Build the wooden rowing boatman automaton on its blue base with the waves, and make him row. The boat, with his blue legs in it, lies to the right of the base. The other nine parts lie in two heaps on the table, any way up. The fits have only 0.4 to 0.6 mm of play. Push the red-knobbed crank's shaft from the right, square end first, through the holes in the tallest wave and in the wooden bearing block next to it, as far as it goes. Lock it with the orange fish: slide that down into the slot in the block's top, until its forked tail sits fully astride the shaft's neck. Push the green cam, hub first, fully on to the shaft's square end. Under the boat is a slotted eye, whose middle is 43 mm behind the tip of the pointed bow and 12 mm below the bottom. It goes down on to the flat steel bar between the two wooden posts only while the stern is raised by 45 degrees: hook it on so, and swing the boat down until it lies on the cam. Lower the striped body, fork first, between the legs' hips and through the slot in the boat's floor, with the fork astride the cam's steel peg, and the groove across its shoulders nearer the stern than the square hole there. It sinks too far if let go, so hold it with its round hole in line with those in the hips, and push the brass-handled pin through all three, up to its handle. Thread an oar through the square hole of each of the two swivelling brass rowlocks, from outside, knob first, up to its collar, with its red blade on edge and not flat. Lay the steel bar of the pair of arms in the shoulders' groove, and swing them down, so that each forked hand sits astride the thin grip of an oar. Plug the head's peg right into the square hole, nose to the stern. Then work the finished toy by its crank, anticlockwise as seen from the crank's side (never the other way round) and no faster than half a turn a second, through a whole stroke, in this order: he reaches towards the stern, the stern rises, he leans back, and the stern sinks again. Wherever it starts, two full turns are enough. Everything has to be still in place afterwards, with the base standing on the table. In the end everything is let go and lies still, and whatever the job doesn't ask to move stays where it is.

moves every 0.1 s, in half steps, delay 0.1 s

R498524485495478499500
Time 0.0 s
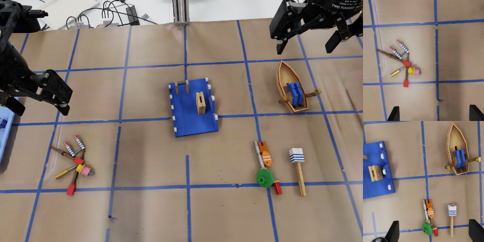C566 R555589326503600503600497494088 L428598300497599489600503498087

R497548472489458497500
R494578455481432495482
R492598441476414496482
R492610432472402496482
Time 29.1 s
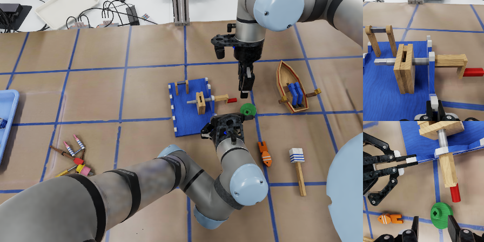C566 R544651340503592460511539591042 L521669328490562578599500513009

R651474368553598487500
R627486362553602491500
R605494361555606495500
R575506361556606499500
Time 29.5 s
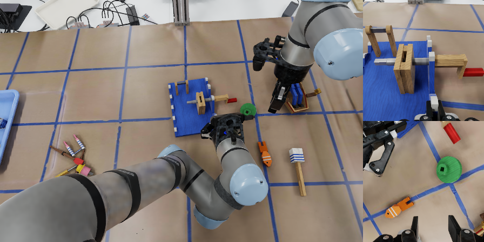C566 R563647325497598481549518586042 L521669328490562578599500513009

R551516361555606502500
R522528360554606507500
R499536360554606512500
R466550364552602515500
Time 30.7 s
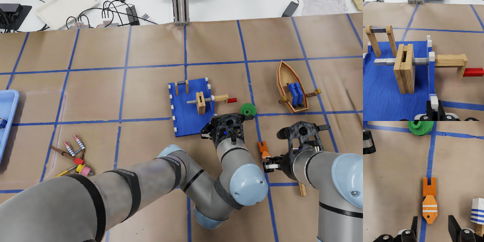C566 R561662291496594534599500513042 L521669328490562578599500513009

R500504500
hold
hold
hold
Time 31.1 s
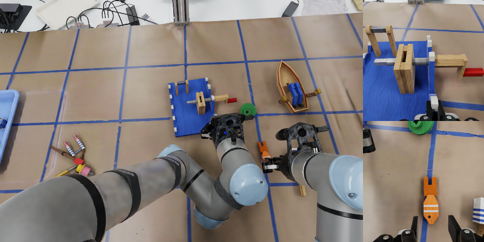C566 R560663291496594534599500512042 L521669328490562578599500513009

hold
R500518507
R498538513
R498554520
R497564523
R496562521
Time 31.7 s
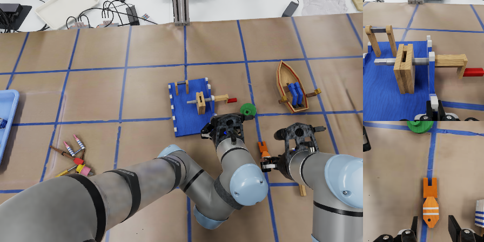C566 R560667292496594534599500512042 L521669328490562578599500513009

R497556518
R498546515
R497536511
R498524508
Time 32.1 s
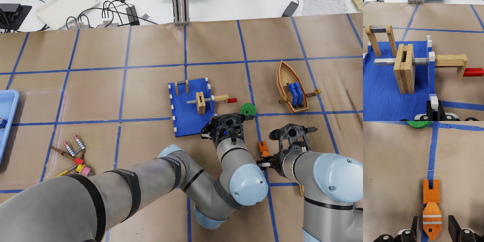C566 R560673295496594534599500512042 L521669328490562578599500513009

R499514505
R499508503500500500460
R499502503500500500460
R499500503500500500460
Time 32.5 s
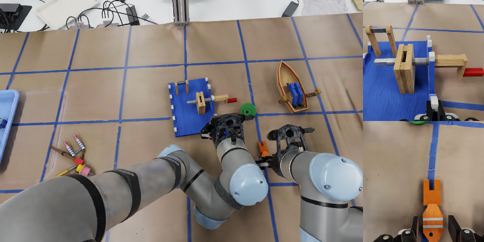C566 R560676295496594534599500512042 L521669328490562578599500513009

hold
R498500501500500500473
R500500500500500500474
R500500500500500500474
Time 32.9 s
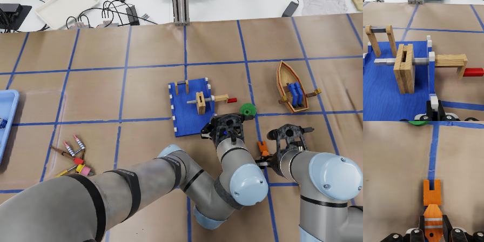C566 R560676296496594534599500512026 L521669328490562578599500513009

R500500500500500500474
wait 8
R502470499
R503438501
R508408525486512520490
R516386549474522542490
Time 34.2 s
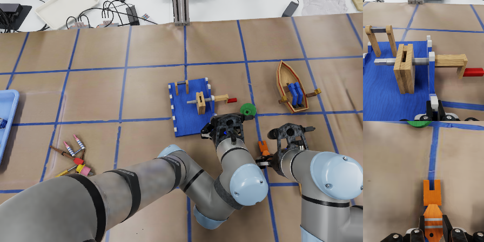C566 R560674296496594534599500512026 L521669328490562578599500513009

R506384571457536561490
R495384585444546574490
R476392592436554579490
R462398596429560580490
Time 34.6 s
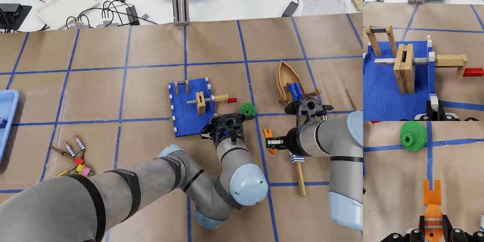C566 R561661303479596520598522498026 L521669328490562578599500513009

R443408595425564576490
R430416596421566574490
R414424597416566570490
R400432598413566565490
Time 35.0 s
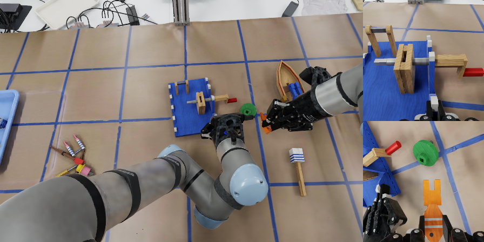C566 R554650314451587501581546464026 L521669328490562578599500513009

R386440597409564562490
R373448599407564559490
R357454596405562555490
R346460596401562553490
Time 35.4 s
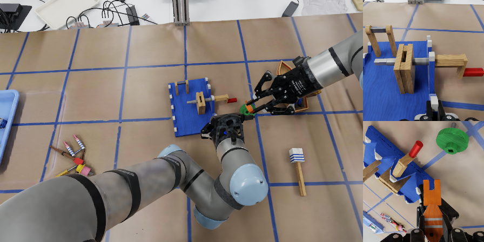C566 R541643326428569488554544428026 L521669328490562578599500513009

R332470593404560549490
R323478589404556547490
R347508572422544538490
R376534554441532526490
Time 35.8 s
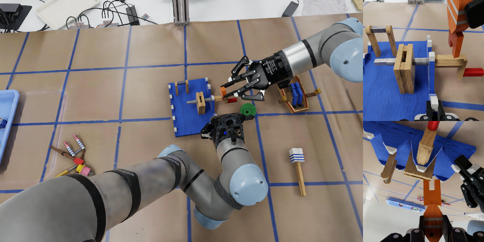C566 R524639336414549485528522407026 L521669328490562578599500513009

R418536534462520518490
R451530520478512511490
R474520511489506505490
R487510506495502503490
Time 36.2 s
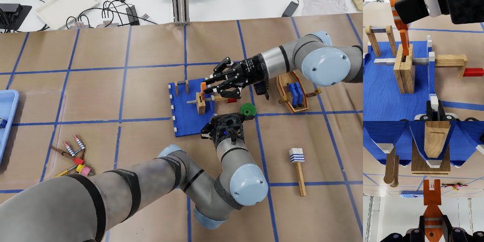C566 R510642342407535487514501401026 L521669328490562578599500513009

R494506501
R498502501
hold
hold
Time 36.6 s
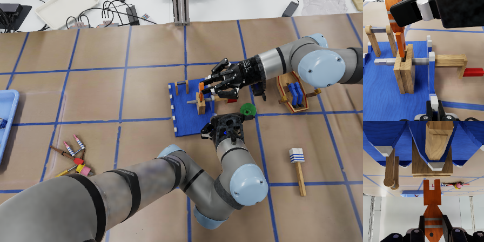C566 R509643343407534487514500401026 L521669328490562578599500513009

hold
hold
hold
R500502500
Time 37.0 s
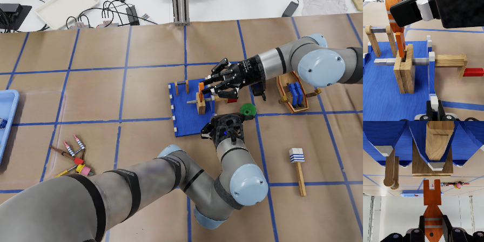C566 R509643343407534487514500401026 L521669328490562578599500513009

R502504499499500498490
R502504499
R502506499
R500508500
R500508500
R500510500
R499510498
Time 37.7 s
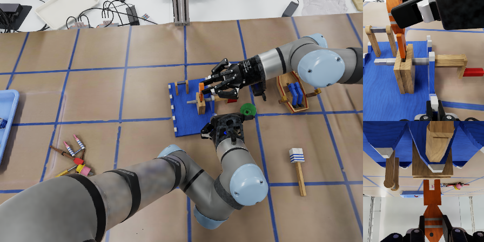C566 R509644343407534487514500401026 L521669328490562578599500513009

R499508498
R499510498
R499510498
R499508498
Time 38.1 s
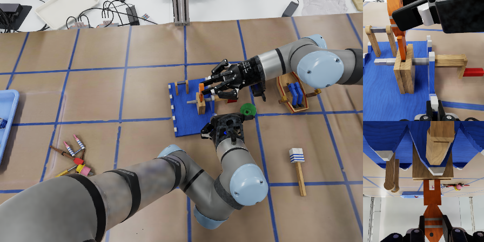C566 R509645343407534487514500401026 L521669328490562578599500513009

R499508498
R501510497
R501510497
R501510497
R500500500
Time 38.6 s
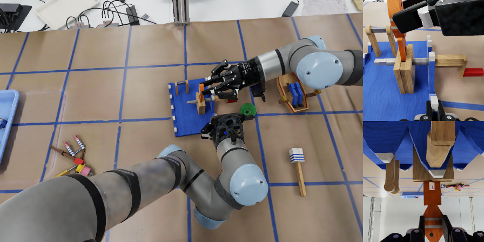C566 R509645343407534487514500401026 L521669328490562578599500513009

hold
R500498500
R502496499
hold
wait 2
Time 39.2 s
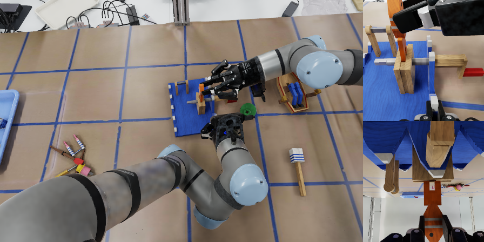C566 R509645343407534487514499401026 L521669328490562578599500513009

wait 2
R500494500
R500494500
R500494500
hold
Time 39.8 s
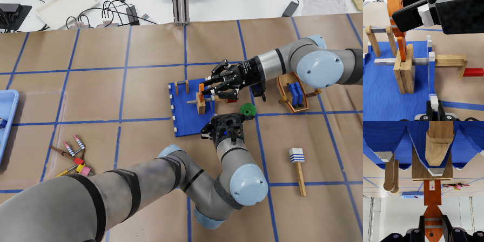C566 R509644343407534487514499401026 L521669328490562578599500513009

R499498498
R499502498
R499506498
R499508498
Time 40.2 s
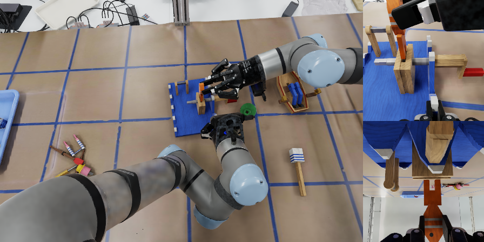C566 R509644343407535487514500401026 L521669328490562578599500513009

R499510498
R499510498
R499512498
R499512498
R499514498
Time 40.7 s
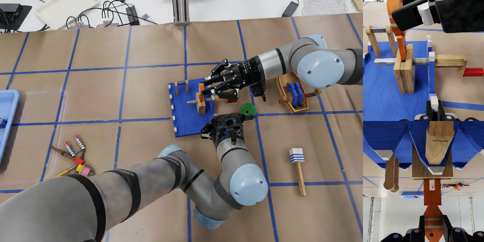C566 R509644343407535487514500401026 L521669328490562578599500513009

R499514498
R499514498
R499514498
R500514500
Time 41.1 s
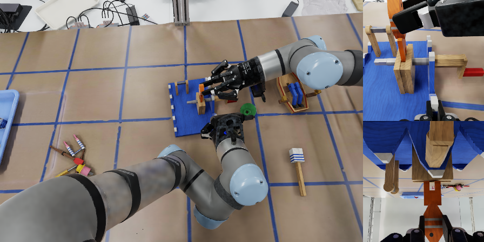C566 R509645343407535487514500401026 L521669328490562578599500513009

R500514500
R500512500
R499512498
R499512498
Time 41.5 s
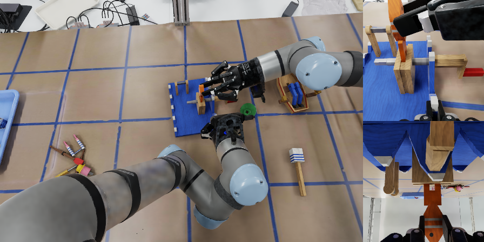C566 R509646343407535487514500401026 L521669328490562578599500513009

R499512498
R499514498
R499514498
R499512498
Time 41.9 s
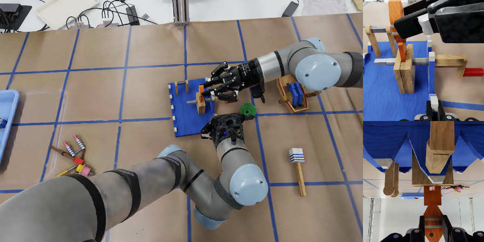C566 R509647343407535487514500401026 L521669328490562578599500513009

R499512498
R499514498
R499514498
R499512498
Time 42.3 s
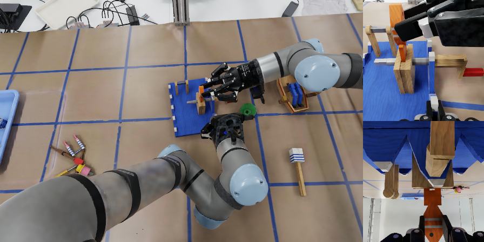C566 R509648343407535487514500401026 L521669328490562578599500513009

R500510500
R500510500
R500510500
R500510500
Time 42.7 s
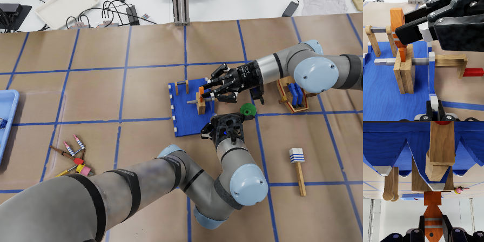C566 R509649343407534487514500401026 L521669328490562578599500513009

R500510500
R499510498
R499508498
R499508498
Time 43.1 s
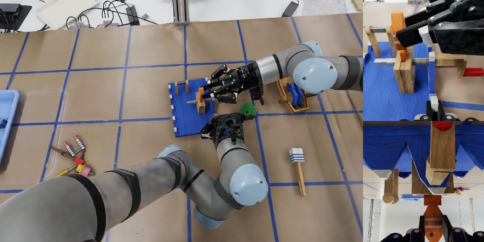C566 R509650343407534487514499401026 L521669328490562578599500513009

R500506500
R500506500
R500504500
hold
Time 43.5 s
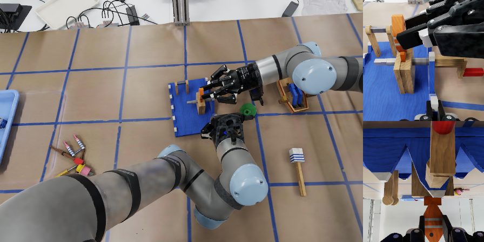C566 R509651343407534487514500401026 L521669328490562578599500513009

hold
hold
R500502500501500502514
R500500500501500502511
R500500500501500502511
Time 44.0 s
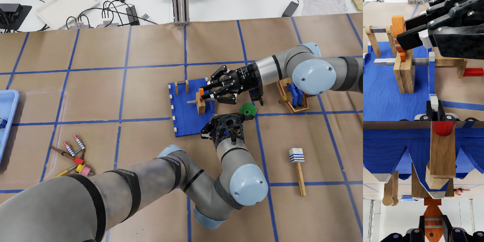C566 R509651343407534487514500401026 L521669328490562578599500513009

R500500500500500500511
R500500500500500500506
hold
hold
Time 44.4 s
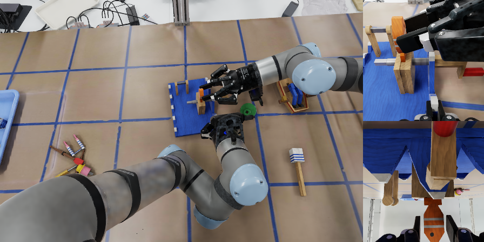C566 R509651343407534487514500401037 L521669328490562578599500513009

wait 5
R525490503
R554480507
R578478513478498487500
R594476520457496475500
R601488523434494461489
R603498526416492450489
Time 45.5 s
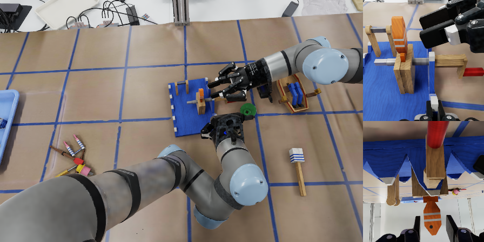C566 R517649344409537484514492401037 L521669328490562578599500513009

R603514526406492442489
R604524525402490435490
R605534527402490431500
R607542526404488427500
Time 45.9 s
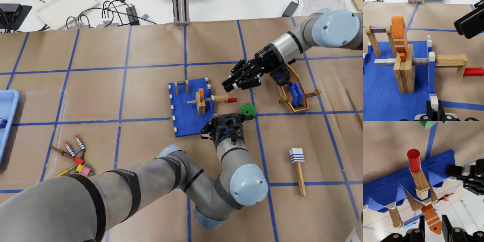C566 R528650347417546467512458410026 L521669328490562578599500513009

R605552527407486423500
R607560526409484420500
R602568525415482423500
R596574523424482425500
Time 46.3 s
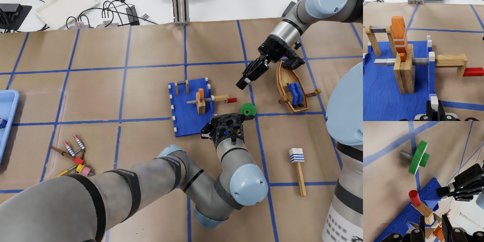C566 R542657351437551441495421438026 L521669328490562578599500513009

R570558516445486444500
R546540510464490464500
R524524504480494479500
R510512501489496490500
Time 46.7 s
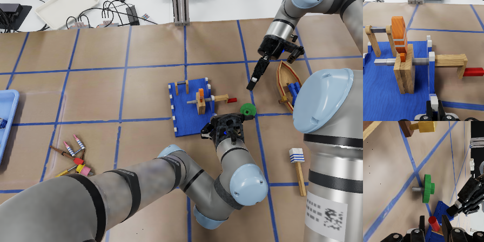C566 R552664353454547425477412459026 L521669328490562578599500513009

R503506501495498496500
hold
hold
hold
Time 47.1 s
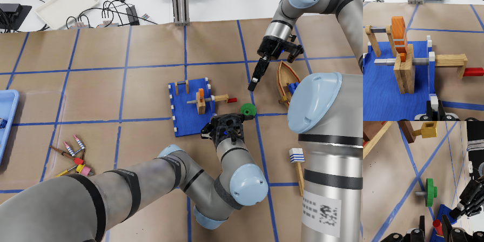C566 R553665353456546423475411462026 L521669328490562578599500513009

hold
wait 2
R494502494501498495500
R488506488502498487500
R483512480503496482500
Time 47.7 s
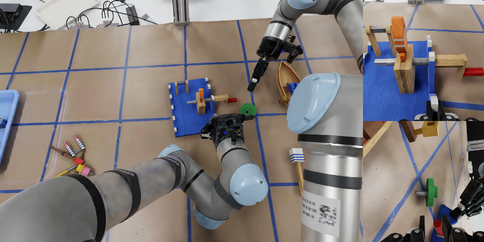C566 R552666353457546422474411462026 L521669328490562578599500513009

R480516470502494480500
R477522462502496485500
R477526455503498489500
R477526455501498495500
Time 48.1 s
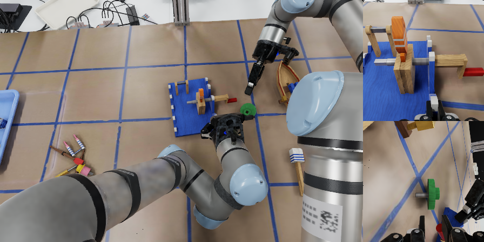C566 R550668351461549422469413461026 L521669328490562578599500513009

R480526456
R483520464
R487516471
R490510480
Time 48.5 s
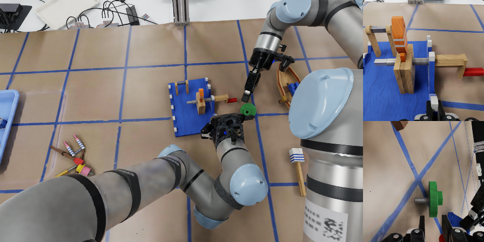C566 R548672345463550422468414460026 L521669328490562578599500513009

R495504489
R497500495501500497474
R499498498501500497474
R500498500502500499474
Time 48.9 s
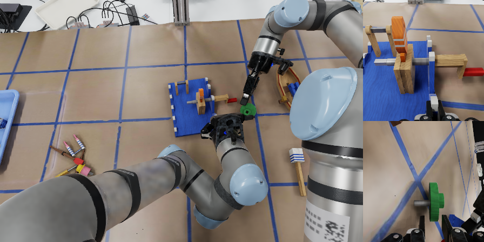C566 R547673343463550422468414460025 L521669328490562578599500513009

hold
R500498500500500500489
R500498500500500500490
R500498500500500500490
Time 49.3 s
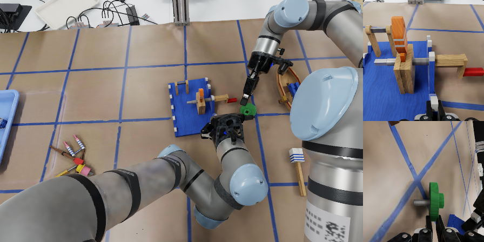C566 R547672343463550422467414460010 L521669328490562578599500513009

R500498500500500500490
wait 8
R500470500
R500438500
R486388497511490507490
R473346493522478513490
R449320489540460523490
R432304485554444531490
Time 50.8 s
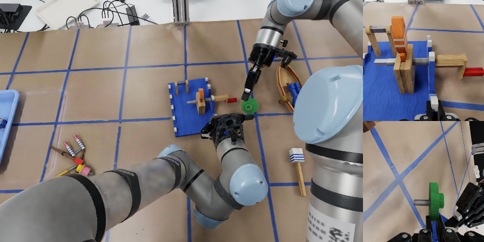C566 R545661343465553423471415456010 L521669328490562578599500513009

R417312483563428539490
R406324480570418542490
R400350479571410543490
R399372480572406541490
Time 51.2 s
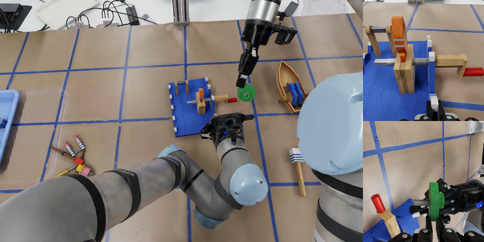C566 R537641341474565428493425434010 L521669328490562578599500513009

R397402481569402540490
R397426481568400538490
R398452482566396535490
R400472481566396532490
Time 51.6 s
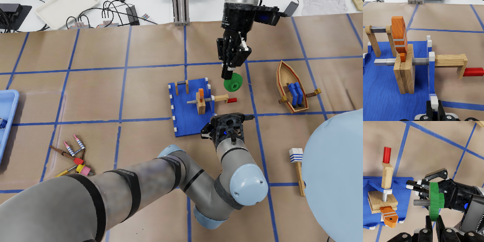C566 R524625339489583445539453421010 L521669328490562578599500513009

R398498482564394529490
R398516482565392526490
R396546483563390523490
R394568483563390518490
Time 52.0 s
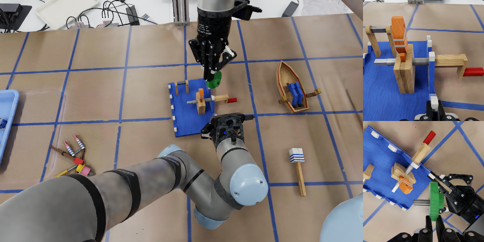C566 R511624337497594467575481437010 L521669328490562578599500513009

R391600482562390514490
R390626480563390511490
R398652482558398507490
R408668483553406503490
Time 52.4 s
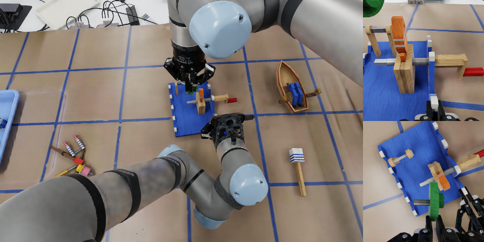C566 R500633336499599489595497470010 L521669328490562578599500513009

R449650489540430501490
R489626493528450499490
R506590494516470500490
R514556496509482499490
